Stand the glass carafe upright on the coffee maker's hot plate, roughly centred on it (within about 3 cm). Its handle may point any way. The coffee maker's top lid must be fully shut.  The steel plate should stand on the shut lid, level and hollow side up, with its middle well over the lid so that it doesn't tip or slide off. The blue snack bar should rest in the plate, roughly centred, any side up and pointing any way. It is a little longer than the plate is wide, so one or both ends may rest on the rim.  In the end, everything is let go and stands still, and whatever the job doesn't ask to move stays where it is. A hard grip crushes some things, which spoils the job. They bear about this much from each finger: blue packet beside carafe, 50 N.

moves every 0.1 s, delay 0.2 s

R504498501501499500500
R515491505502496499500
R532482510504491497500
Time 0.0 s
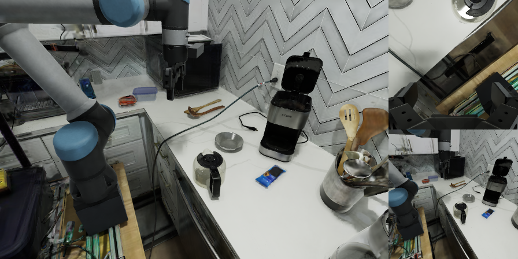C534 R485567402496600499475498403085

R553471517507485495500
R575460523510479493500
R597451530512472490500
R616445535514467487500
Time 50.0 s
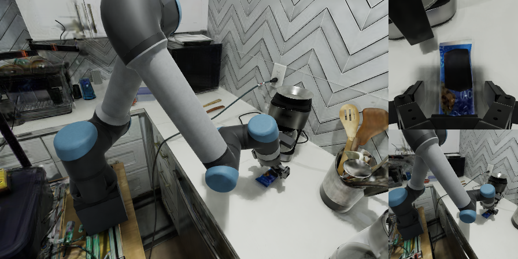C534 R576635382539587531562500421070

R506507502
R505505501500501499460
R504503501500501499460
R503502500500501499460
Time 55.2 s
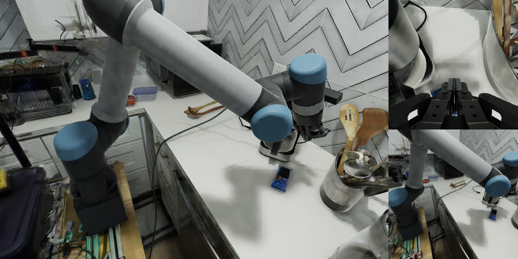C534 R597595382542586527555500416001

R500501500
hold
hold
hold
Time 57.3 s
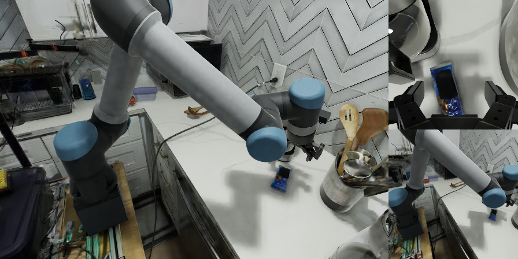C534 R591611379532590530569499428070

R491523495498492502500
R491522496498492502500
R491522496498493502500
R491521496498493502500
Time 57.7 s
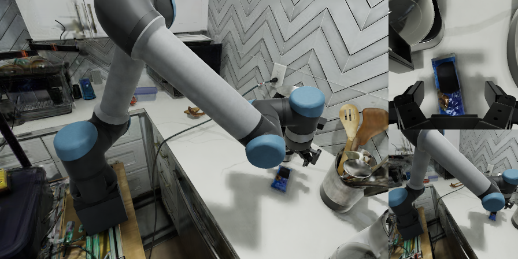C534 R589616378528591530574500433070

R491519496498494503500
R492518496498494502500
R493516496498495502500
R494515497498495502500
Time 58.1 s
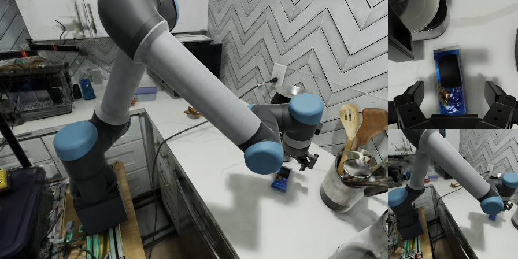C534 R587621377525592530578500437070

R494513497499496502500
R495512497499496502500
R495511498499497502500
R495510498499497501500
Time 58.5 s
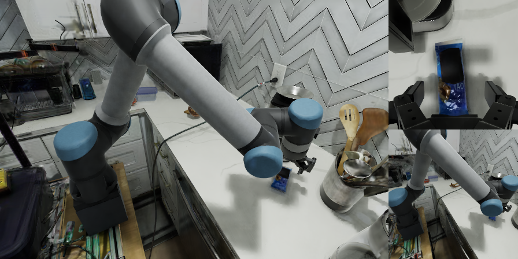C534 R586624376523593530580500440070

R496510498499497501500
R496509498
R497507499
R497506499
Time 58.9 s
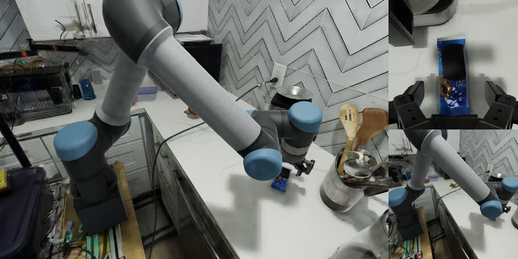C534 R585626376521593530582500443070

R498505499499498501500
R498505499
R498505499
R498505499
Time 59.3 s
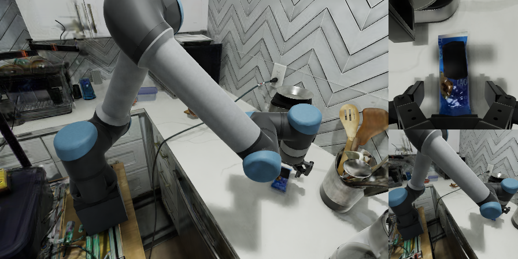C534 R584628376520593530583500444070

R498505499
R498505499500498501500
R498505499
R498505499
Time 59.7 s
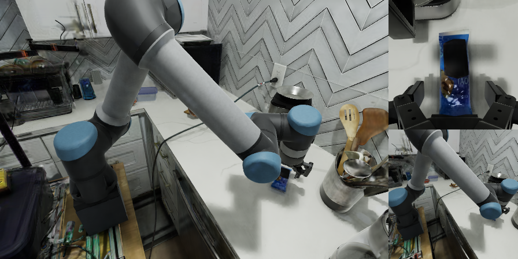C534 R584629375519594529583500445070

R499504499
R499504499499499500500
R499504499
R499504499499498500500
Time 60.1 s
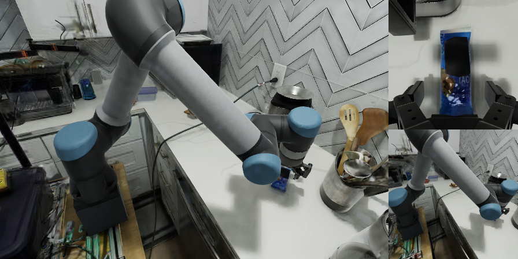C534 R583630375518594530584501446070

R499503499
R499502499
hold
hold
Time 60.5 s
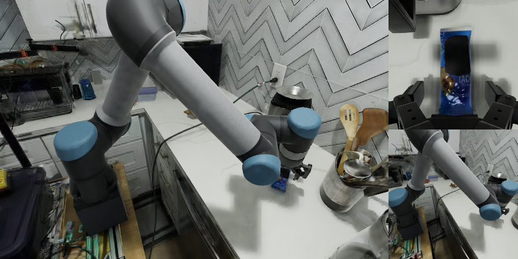C534 R583631375518594529585500447070

hold
hold
hold
hold
